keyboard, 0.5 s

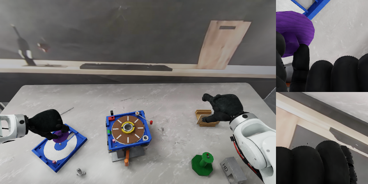R 299 486 392, -36 85 38, -16 34 -92, 67, tips -23 -108 192, -6 -194 204, 2 -129 114, 45 -151 89, 21 -128 75. L -337 591 342, 10 99 -7, 58 0 81, 18, tips -19 146 203, -19 164 190, -16 130 115, -2 131 104, 11 127 98. Camera 711, 0 70 72, 100 -1 0

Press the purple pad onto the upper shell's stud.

R> z2 L> a26 f64 w5 q3 x18
